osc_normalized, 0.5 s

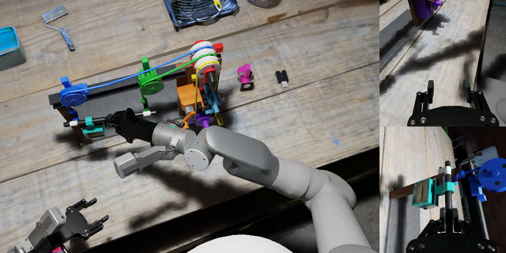R 513 107 268, 63 73 -27, 49 -10 87, 11. L 335 213 154, 34 -84 -42, -93 -36 -2, 48. Camera 119 34 1067, 37 -12 -92, -31 -95 0

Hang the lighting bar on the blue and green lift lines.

[0.124, -0.019, -0.009, 0.000, 0.000, 0.000, 1.00, 0.000, 0.000, 0.000, 0.000, 0.000, 0.000, -0.38]
